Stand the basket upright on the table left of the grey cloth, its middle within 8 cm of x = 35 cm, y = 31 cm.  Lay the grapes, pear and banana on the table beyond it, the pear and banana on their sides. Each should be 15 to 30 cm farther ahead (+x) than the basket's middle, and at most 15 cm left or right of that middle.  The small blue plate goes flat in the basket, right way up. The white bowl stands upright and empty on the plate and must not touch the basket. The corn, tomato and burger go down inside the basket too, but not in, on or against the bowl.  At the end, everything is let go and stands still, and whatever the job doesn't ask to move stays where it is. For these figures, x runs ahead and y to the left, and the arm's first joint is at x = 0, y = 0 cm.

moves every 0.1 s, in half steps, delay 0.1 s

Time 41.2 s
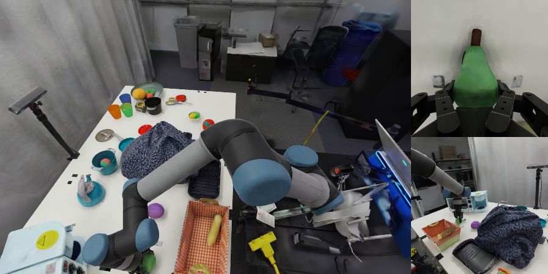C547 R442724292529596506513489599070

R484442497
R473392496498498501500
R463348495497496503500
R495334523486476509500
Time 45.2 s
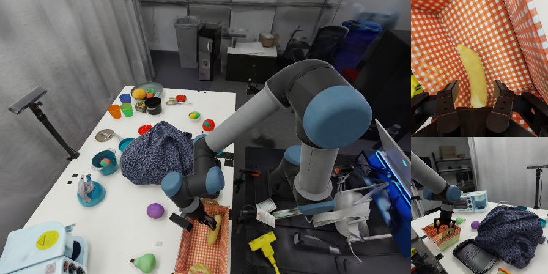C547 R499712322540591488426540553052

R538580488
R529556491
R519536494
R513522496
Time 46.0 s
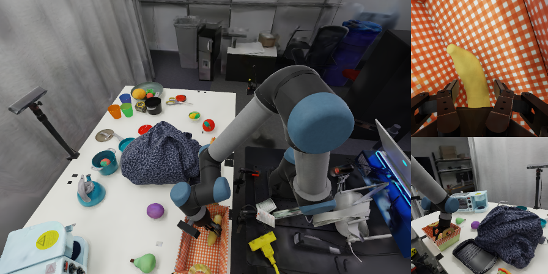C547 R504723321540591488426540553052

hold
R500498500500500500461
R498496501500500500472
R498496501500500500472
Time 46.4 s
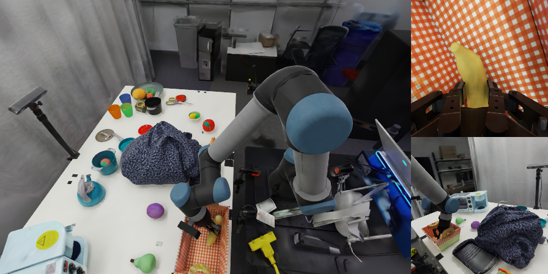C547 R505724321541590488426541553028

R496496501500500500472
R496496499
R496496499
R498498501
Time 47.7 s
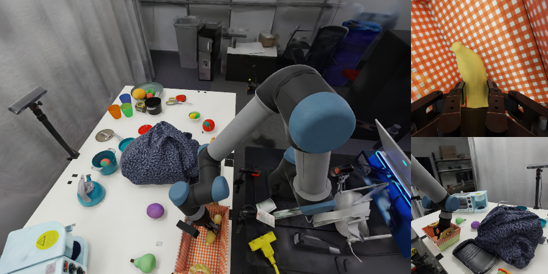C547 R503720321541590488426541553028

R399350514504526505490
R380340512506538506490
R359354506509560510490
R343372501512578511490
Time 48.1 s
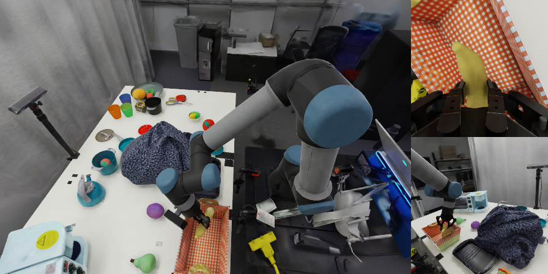C547 R490702322537592485431538562028

R338404494516592511490
R338432488518602511490
R345464483520606508490
R350488480521610508490
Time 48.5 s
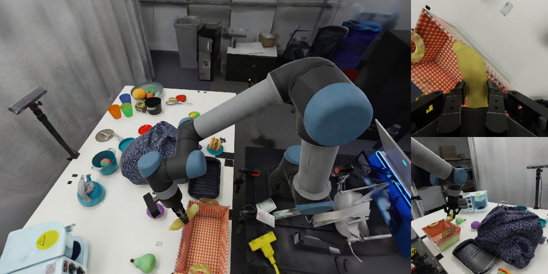C547 R471690322526594480458530586027

R354518478523610505490
R356542478524610503490
R364580477521604499490
R373614478520598498490
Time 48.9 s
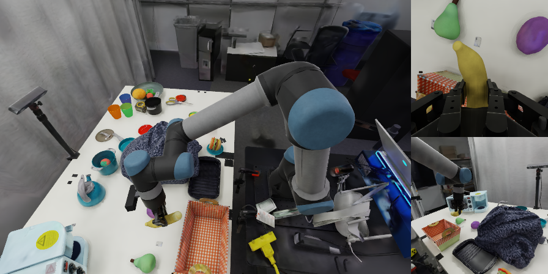C547 R453692319514597480501520598027

R400640482516580497490
R424656485511562496490
R450652489508540498490
R470642493506524498490
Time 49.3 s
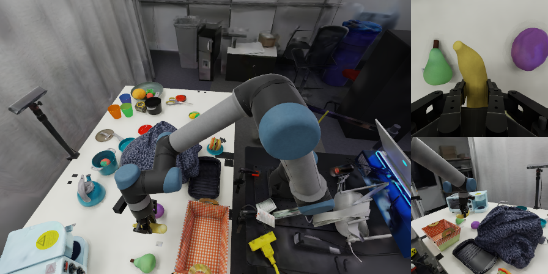C547 R441708317508598482532514594027

R485616494504514499490
R493592498501506497490
R499564498
R504544499
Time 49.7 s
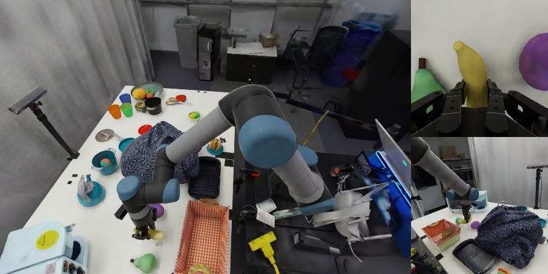C547 R439719317507598483537513592027

R504528499
R504518499
R504514499
R504512499
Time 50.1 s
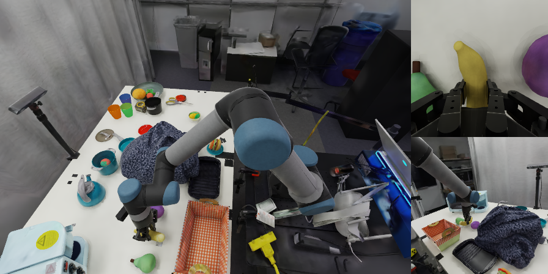C547 R439722317508598483537513592027

R504510499
R502506499
R502504499
hold
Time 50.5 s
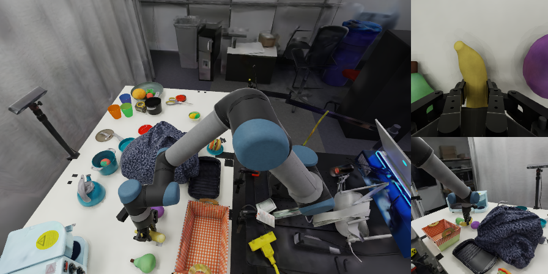C547 R439724317509598483537513592027

hold
hold
hold
R500498500501500502522
R500496500501500502522
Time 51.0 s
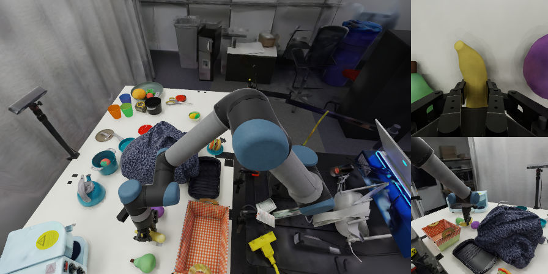C547 R439724317509598483537513592027

R500496500500500500522
R500496500500500500522
R497466505500502500517
R495438510
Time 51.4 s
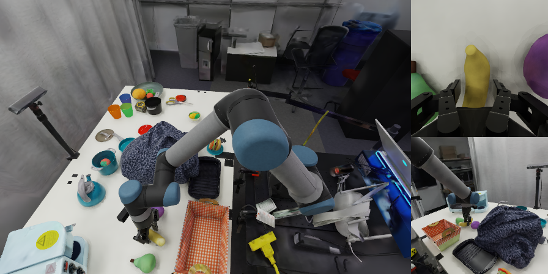C547 R440724317509598483537513592047

R499392530501506502500
R505354547501508502500
R525338576501518502500
R546334601501524504500
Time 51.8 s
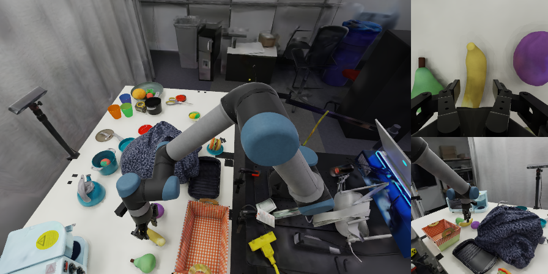C547 R440713319508598483539513591048

R573356626501534504506
R593378644499542504506
R612410657500548506509
R623434664500552506509
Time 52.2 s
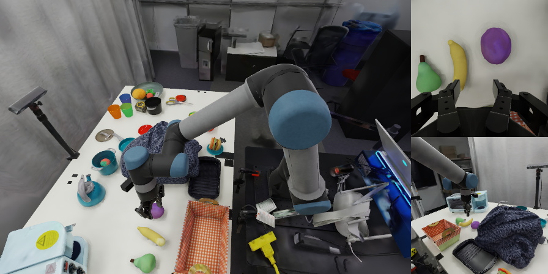C547 R449694336504598482552513585053

R633454667502556506508
R637468668502558506506
R639476669502558506507
R641482668502558508507
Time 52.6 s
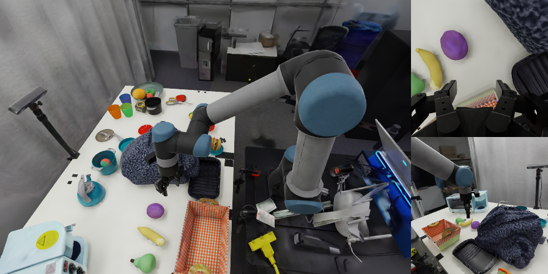C547 R462689353498598483567514573059

R641484668502558508507
R641486668504558507507
R642486670504560505507
R640488671504560505506
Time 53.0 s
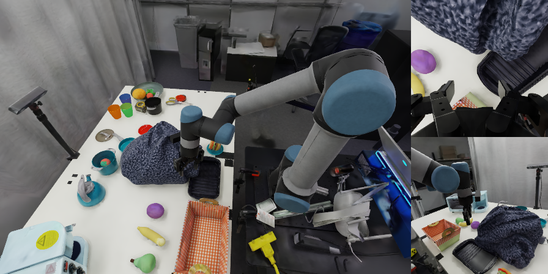C547 R481686376490598485584516552067

R639488673504560505507
R637490674504558505506
R632492678506558504507
R629494681506558504507
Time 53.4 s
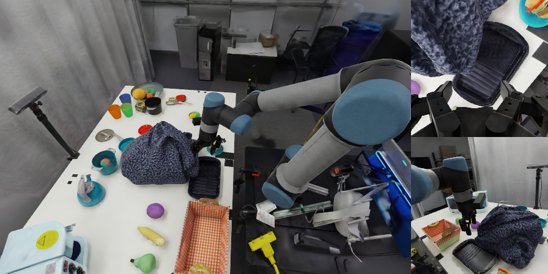C547 R497685397485598490594517530073

R617500685506558504507
R608506688505558503507
R588520679505554503506
R570532669505550503506
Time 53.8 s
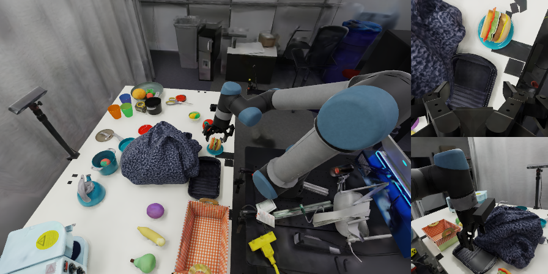C547 R511685420482598497598518507079

R547550638503540503500
R530564610503532501500
R516566575503520501500
R505562547500512500500
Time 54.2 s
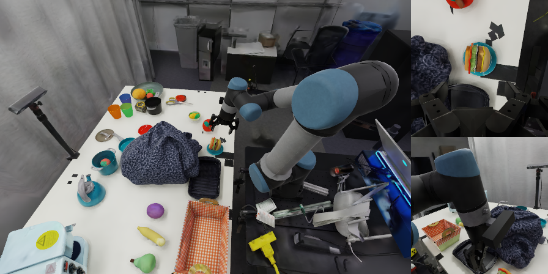C547 R516690434481598501598519493082

R502546525500506500500
R500530513
R502518506
R501510504
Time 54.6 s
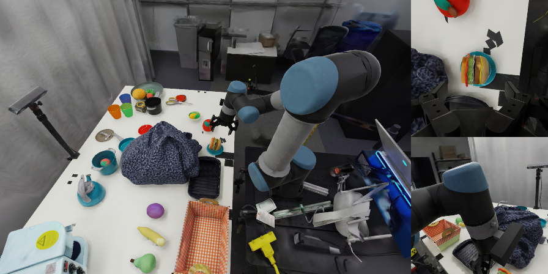C547 R516696438481598502598519490082

R503506501
R503504501
hold
hold
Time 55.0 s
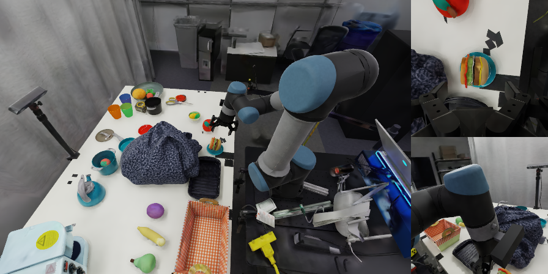C547 R516696439481598502598519490082

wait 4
R491526499500504500500
R483552499500506500500
R477584499500508500500
R470608499500508500500
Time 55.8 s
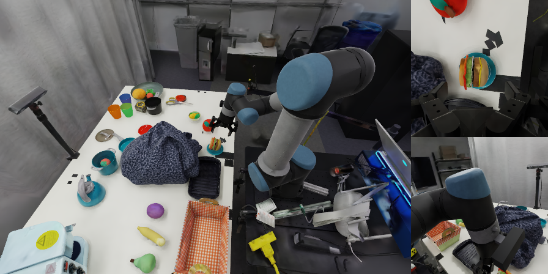C547 R516699439481598502597519488082

R472612499
R475612500
R479594499
R483578499
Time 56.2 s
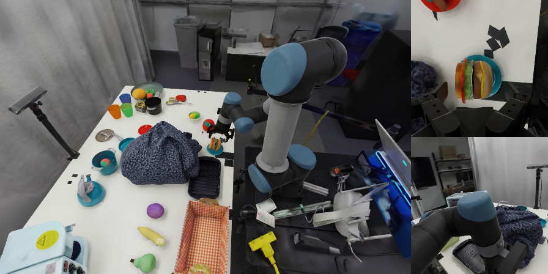C547 R512713439481598503597519485082

R489552497
R491532499
R495518497
R497508499
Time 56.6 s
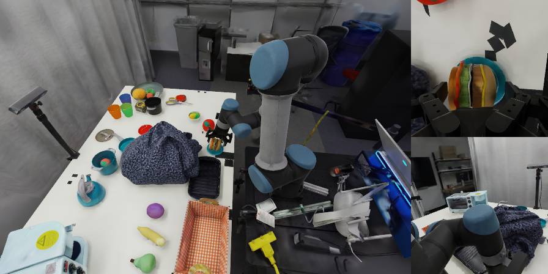C547 R511719439481598503597519485082

R497504499500498500460
R497500499500498500460
R497500499500498500460
hold
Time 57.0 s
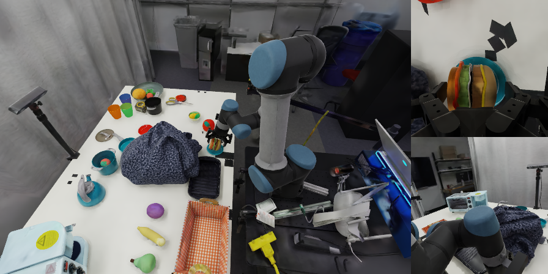C547 R511720439481598503597519485069

R500498500500500500460
R500498500500500500460
R500498500500500500460
R500498500500500500460
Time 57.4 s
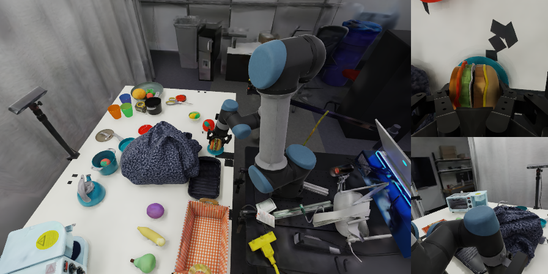C547 R511720439481598503597519486057

hold
hold
R506468498
R512440498
R518390492500502500490
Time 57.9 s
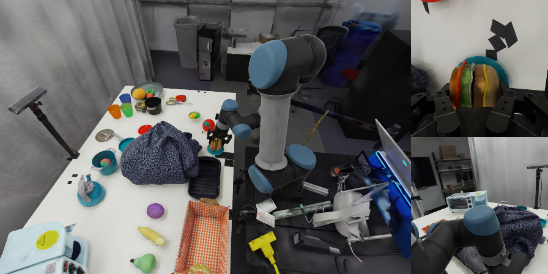C547 R511719439481598502597519486057

R525348487500506500490
R524320469501514502490
R520302453501522502490
R503322413499540504490
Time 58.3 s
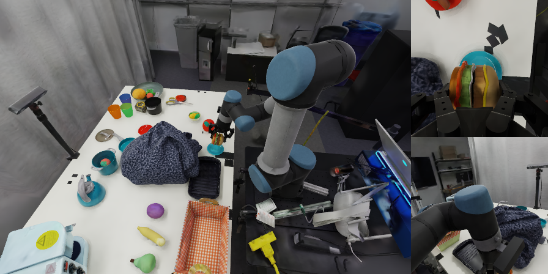C547 R513701436481598503597519483057

R486346380499556504490
R468388344497572505490
R456422321498584507490
R452448303498592507490
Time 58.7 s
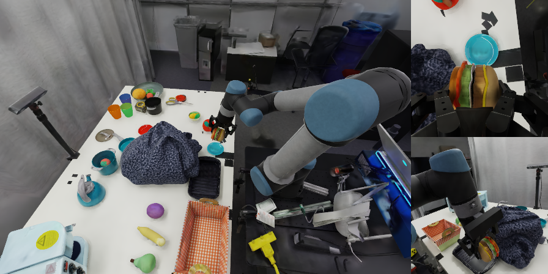C547 R511684421481598507589520460056

R451466293499594509490
R452476288501596508490
R452482284501598510490
R453484280503600510490
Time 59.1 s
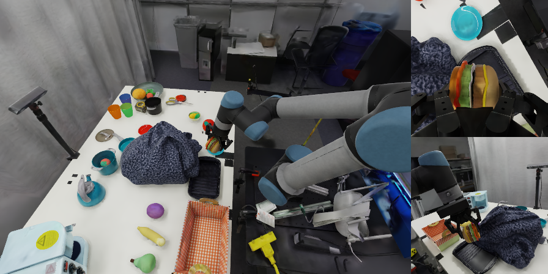C547 R506680401482598512571521433056

R453486273503602510490
R451486268504606511490
R451486259506608511490
R450488251508612510490
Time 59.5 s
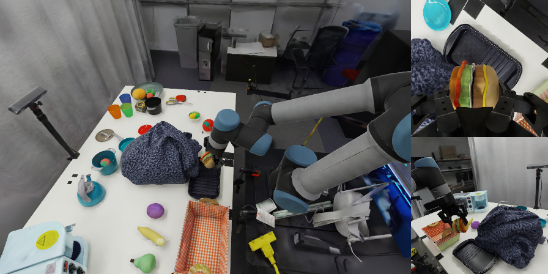C547 R500679376486597519539523411056

R448488244508614510490
R448498239509618510490
R450506237509618510490
R452530244511618509490
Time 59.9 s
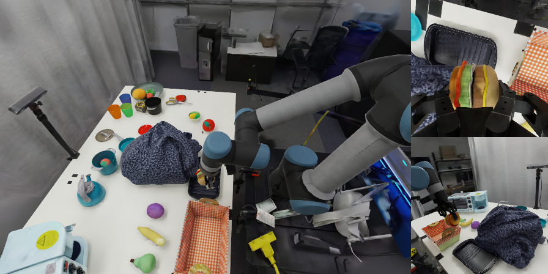C547 R496678356491597524509525404056

R455552254511616509490
R463588296511602507490
R472620339510588505490
R484640400508564504490
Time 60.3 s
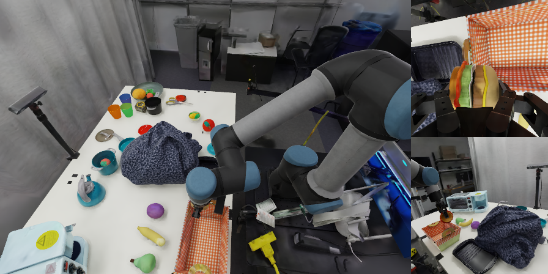C547 R490683332500596529470528409056

R495646458505540503490
R500644500503522501490
R504642524503512501490
R505628534
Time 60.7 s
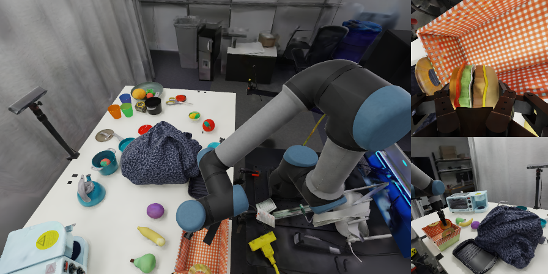C547 R489702323505595531451530418056

R504618539
R499592536
R494570533
R494546525
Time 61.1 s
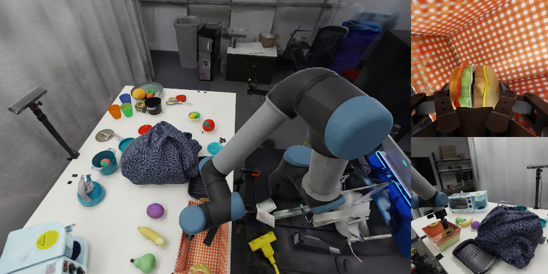C547 R489714327505595532450530419057

R495526518
R497514511
R498506507
R498502507
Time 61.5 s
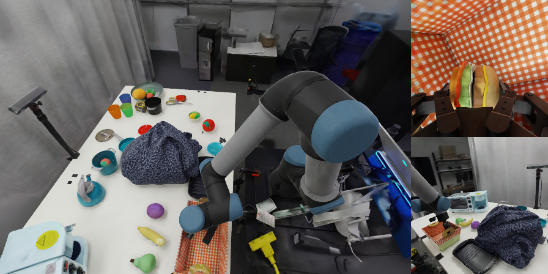C547 R489719329505595532450530419057

R499502504
R499500504
hold
hold
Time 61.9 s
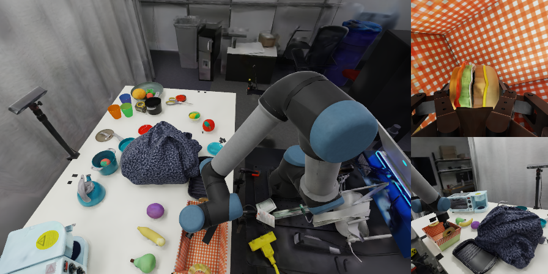C547 R489719330505595532450530419057

hold
hold
hold
R499500498500498500516
R499498498500498500516
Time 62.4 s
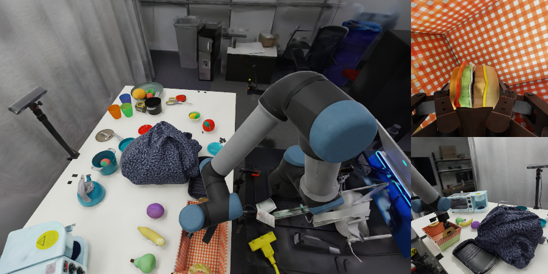C547 R489719330505595532450530419057

R499498498500498500516
R499498498500500500516
R499472490500500500514
R496446482
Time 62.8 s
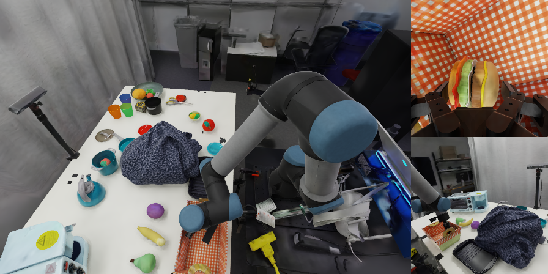C547 R489719330505595532450530419072

R494398475
R492358469496500501500
R493328485492500502500
R496310506489500506500
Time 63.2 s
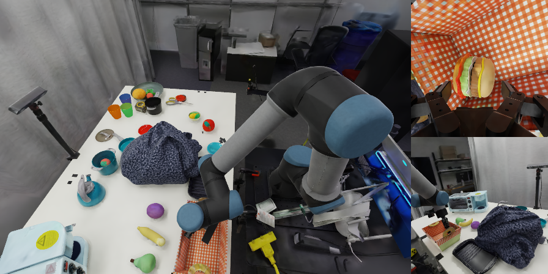C547 R488707327506595532450530419072

R502320552484500507493
R508336594480500509493
R513372637476498510489
R519404668474498511489
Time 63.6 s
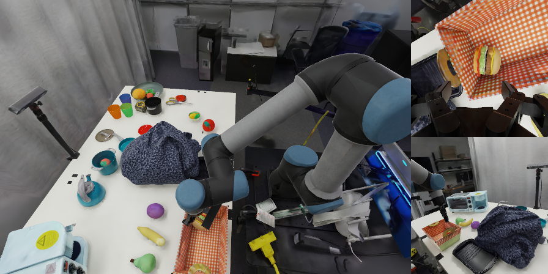C547 R488686334503597525450523417066

R524440688474498511491
R525464698472498511492
R527482704473498513492
R527492706473498513492
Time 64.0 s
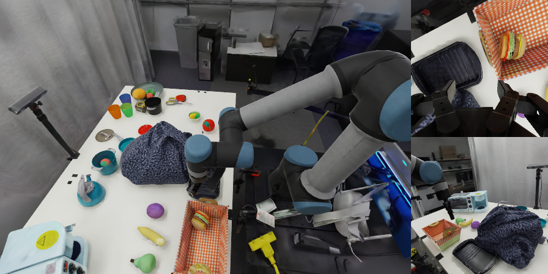C547 R491679357499599514450511414058

R530500707473498513492
R532506706473498513493
R534512708472498511492
R538516706472498511492
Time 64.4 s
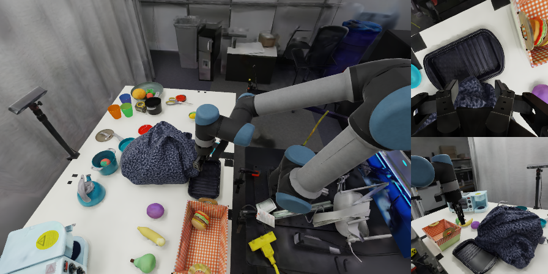C547 R494679378495600504451501413052

R542524705472498511491
R548530703472498511492
R553540700472496511491
R558548698472496511492
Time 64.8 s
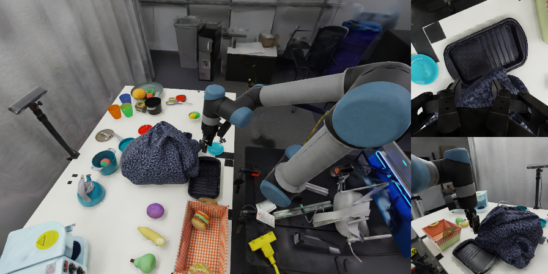C547 R499682406490599490452487413042

R564560689472496511492
R570570683472496511492
R574582676472498511492
R578590666472498511492
